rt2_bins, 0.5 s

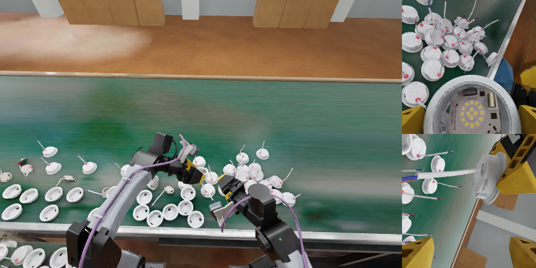R 237 -85 295, 74 55 -38, 19 37 91, 61. L 299 7 284, 14 -83 -54, -75 -44 49, 73. Camera -72 -12 902, 68 2 -74, 3 -100 1

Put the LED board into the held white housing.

0 113 135 133 146 111 134 13 135 138 133 127 182 174 91
